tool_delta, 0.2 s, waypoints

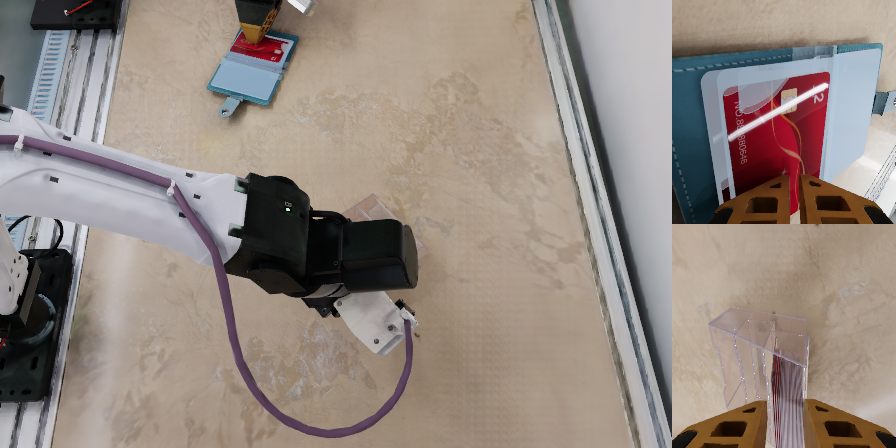R 35 656 261, 35 88 32, -69 47 -55, 15. L -130 727 704, -18 71 -68, -18 -70 -69, 0. Camera 753, 1 90 44, 100 -1 0

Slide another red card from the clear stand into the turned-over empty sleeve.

R503497500500502499499 L500494503505498501500
